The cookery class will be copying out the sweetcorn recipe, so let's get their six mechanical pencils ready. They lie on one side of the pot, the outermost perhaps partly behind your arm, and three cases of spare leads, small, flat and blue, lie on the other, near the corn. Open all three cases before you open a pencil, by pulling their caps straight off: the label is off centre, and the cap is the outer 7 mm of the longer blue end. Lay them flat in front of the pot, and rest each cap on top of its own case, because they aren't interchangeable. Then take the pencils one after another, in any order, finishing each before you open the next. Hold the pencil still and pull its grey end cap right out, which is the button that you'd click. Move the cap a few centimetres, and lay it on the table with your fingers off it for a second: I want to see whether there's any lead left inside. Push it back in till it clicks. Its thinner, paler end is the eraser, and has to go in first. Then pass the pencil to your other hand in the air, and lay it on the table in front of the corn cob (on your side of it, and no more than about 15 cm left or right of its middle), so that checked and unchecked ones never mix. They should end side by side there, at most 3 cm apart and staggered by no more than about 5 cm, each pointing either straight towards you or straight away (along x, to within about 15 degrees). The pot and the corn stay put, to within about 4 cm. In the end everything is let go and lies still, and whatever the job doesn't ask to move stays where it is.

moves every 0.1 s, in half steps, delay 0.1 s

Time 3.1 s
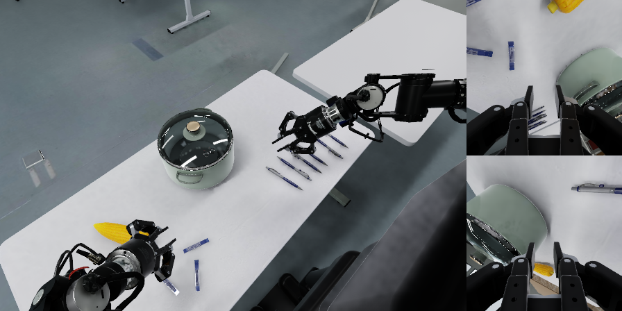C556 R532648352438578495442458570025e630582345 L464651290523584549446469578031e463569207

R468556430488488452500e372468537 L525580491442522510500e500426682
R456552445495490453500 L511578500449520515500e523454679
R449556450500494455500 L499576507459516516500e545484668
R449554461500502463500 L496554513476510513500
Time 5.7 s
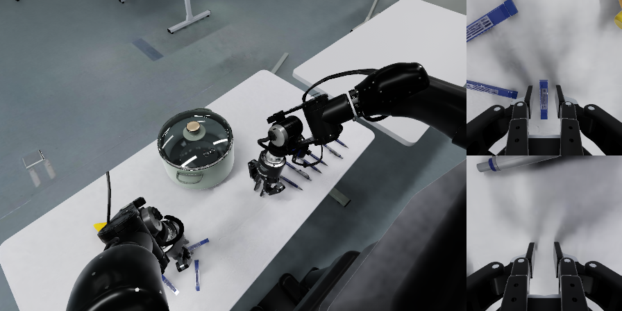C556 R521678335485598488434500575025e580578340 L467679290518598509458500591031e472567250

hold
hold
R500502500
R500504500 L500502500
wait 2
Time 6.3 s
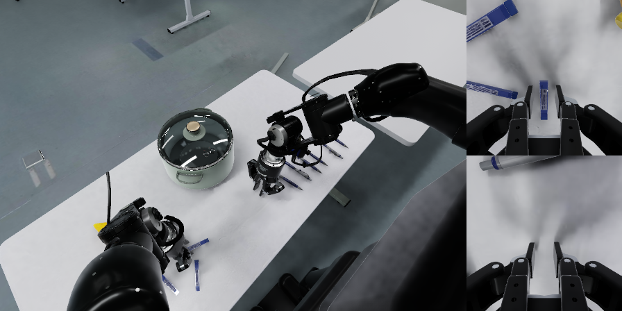C556 R521679335486598488434500575025e579578340 L467679290518598509458500591031e472567250

hold
hold
L500502500
R500504500 L500504500
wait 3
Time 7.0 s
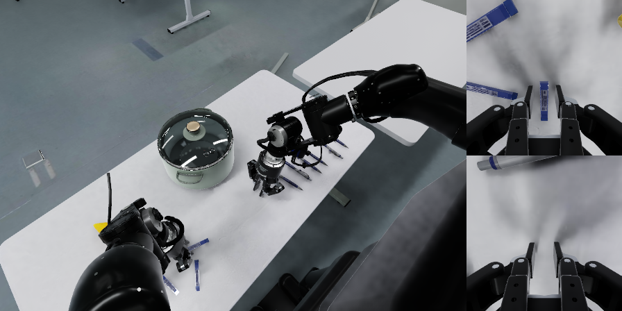C556 R521679335486598488434500575025e579578340 L467679290519598509458500591031e472568250

hold
L500502500
R500502500 L500504500
hold
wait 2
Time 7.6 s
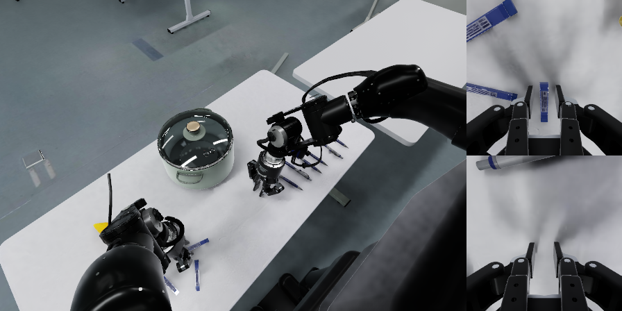C556 R521680335486598488434500575025e579578340 L467680290518598509458500591031e472568250

hold
R500502500 L500502500
R500504500 L500504500
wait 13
L501504499
R500504500 L501504499
R500504500 L501504499
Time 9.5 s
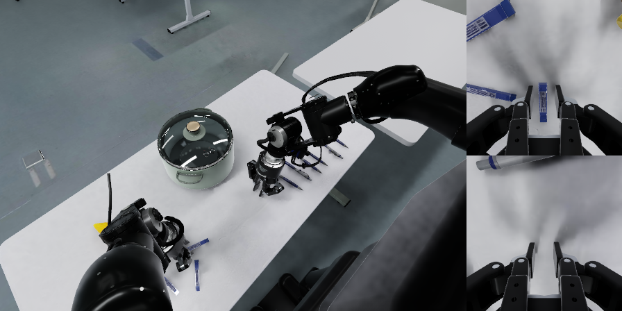C556 R521680335485598488434500575024e579579340 L467680290518598509458500591030e472568250

R501504499 L503504497
R503504500 L503504497
R503504500 L503504497
R501504499 L503504497
R501504499 L501504499
R503504500 L501504499
R503504500 L503504497
R501504499 L503504497
R501504499 L503504497
R503504500 L503504497
R503504500 L503504497
R503504500 L503504497
R503496500 L503500497
R503486500 L503496497
R503488500 L503496497
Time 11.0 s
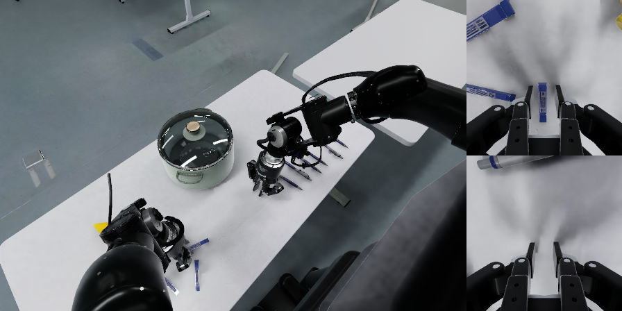C556 R521679335486598488434500575024e579578340 L468680290519598509458500591030e472568250

R500492503
R499496501 L496498499500500500470
R499496501 L497498500500500500470
R499496501 L497500500500500500482
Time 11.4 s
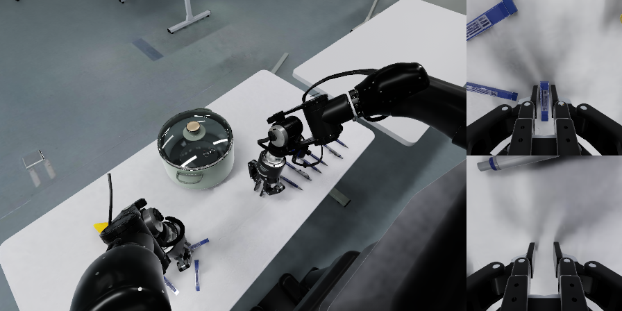C556 R521679335486598488434500575024e580578340 L468680290519598509458500591010e472568250

R499496501 L497500500500500500491
L500500500500500500491
L501500499500500500491
hold
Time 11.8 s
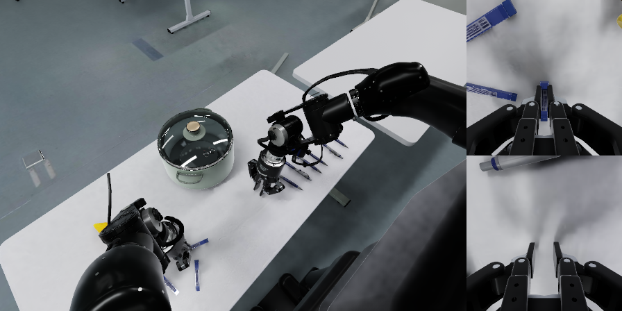C556 R521678335486598488434500575024e580577341 L468680290519598509458500591010e472568250

hold
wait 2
R489500492497500503500 L503478503
R479498485 L504456504
R486500486 L534454534503492500491
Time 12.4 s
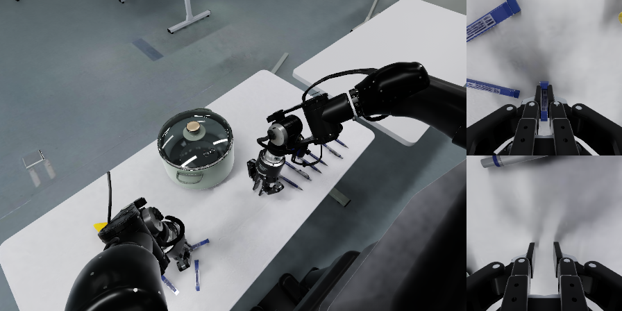C556 R519678334484598487435499576024e579577340 L468676290518598509458500591010e472565251

R496502490 L568462559501484499491
Re489484497 L595480577500482497491
Re487480496 L600492581501480499491e541500552
R494496503 L604500580501480499491
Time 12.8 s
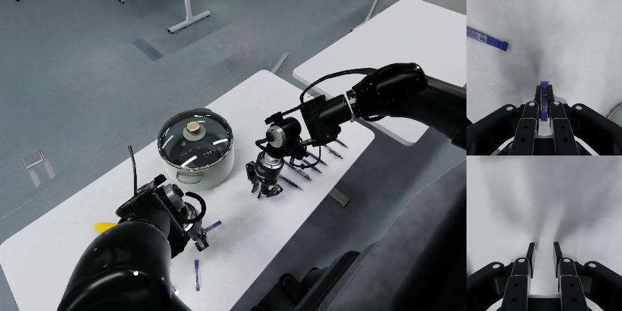C556 R519678333485598487434500575024e578577339 L483671303517598512444500583010e477561256

L601502577500482500491
L584516566501488499491
L568532550501492499491
Re490484496 L537538522
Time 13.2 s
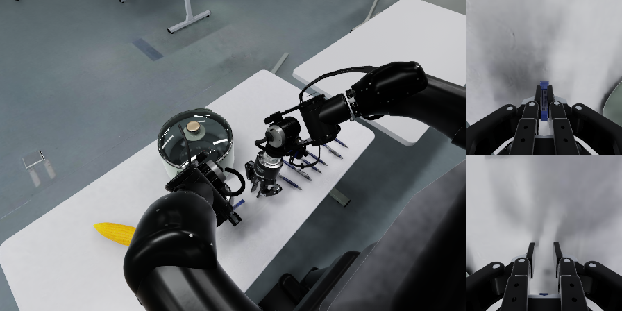C556 R519678333485598486434500575024e577575339 L498674316515598514435499576010e485566264

Re489482494 L520534508e510544501
R496496501 L504520501e500530494
L510508498
L506502500
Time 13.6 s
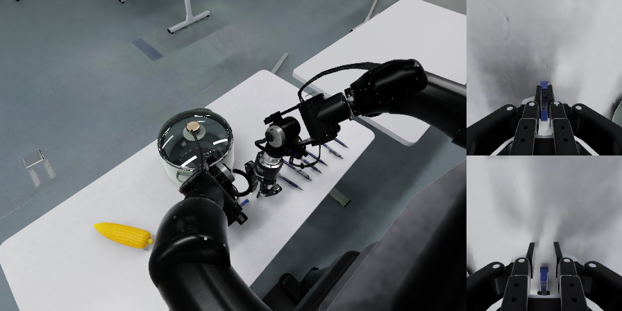C556 R518678333484598487434500575024e576574339 L500678317515598514435499576010e487572265

hold
hold
hold
hold
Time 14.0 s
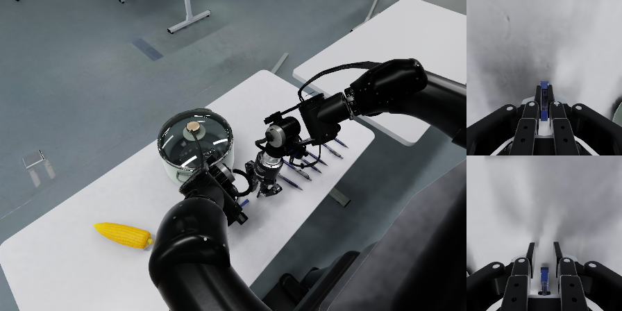C556 R519678333484598487434500575024e575574338 L500678317515598514435499576010e487572265

hold
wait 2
R486506489499502501500
R473510476
R473510473500502500500
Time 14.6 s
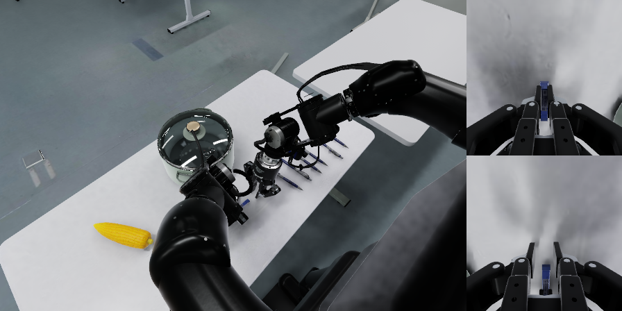C556 R517678332484598487435499576024e574574338 L500678317515598514435499576010e487572265

R479506476
R489504489
R497502494
R503502500500502500476
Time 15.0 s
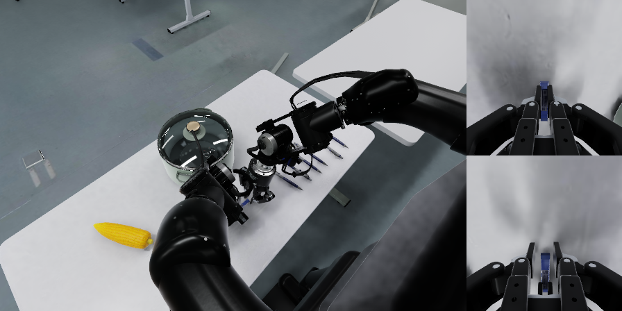C556 R513679328483598487435499576024e571576335 L500678317515598514435499576010e487572265

R501500501500502500476
R503500503500502500488
R503500503500502500491
R501500501500502500491
